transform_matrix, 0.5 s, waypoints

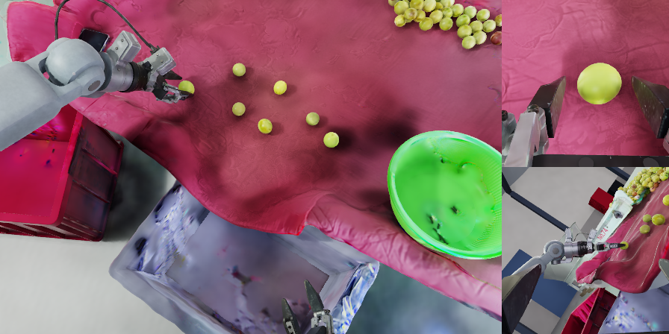R 288 -107 449, 72 67 17, 49 -32 -81, 101. L 643 298 344, 51 -35 -78, -57 -82 0, 58. Camera 238 -53 1166, 31 14 -94, 37 -93 -1
right matrix: 0.488 0.491 0.722 0.288 -0.668 -0.322 0.671 -0.107 0.562 -0.810 0.171 0.449; gripper: 0.101
left matrix: 0.646 -0.568 0.509 0.643 -0.445 -0.823 -0.354 0.298 0.620 0.003 -0.784 0.344; gripper: 0.058

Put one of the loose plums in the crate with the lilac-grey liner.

right matrix: 0.489 0.491 0.721 0.288 -0.668 -0.322 0.671 -0.107 0.561 -0.810 0.171 0.449
left matrix: 0.650 -0.569 0.504 0.645 -0.445 -0.822 -0.355 0.297 0.616 0.007 -0.788 0.340; gripper: 0.031
